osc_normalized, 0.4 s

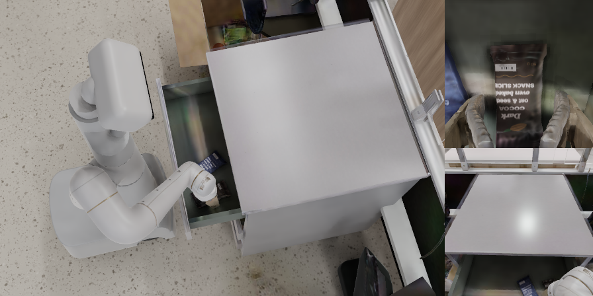R 292 -169 -220, 18 3 -98, 15 -99 0, 83. Camera 216 -677 1769, 8 32 -94, 97 -23 0

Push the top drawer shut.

[-0.022, -0.002, 0.406, 0.002, 0.004, 0.001, 0.01]
